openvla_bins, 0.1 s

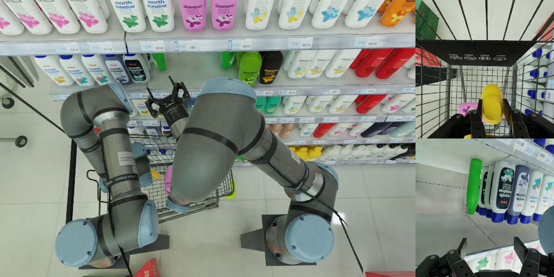R -164 -187 890, -46 -83 30, -88 48 -2, 79. L -351 181 1443, -12 42 90, -16 -90 40, 38. Camera 948, -1 -37 -93

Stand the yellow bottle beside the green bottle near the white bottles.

128 131 131 135 133 124 225 129 125 124 128 126 118 1
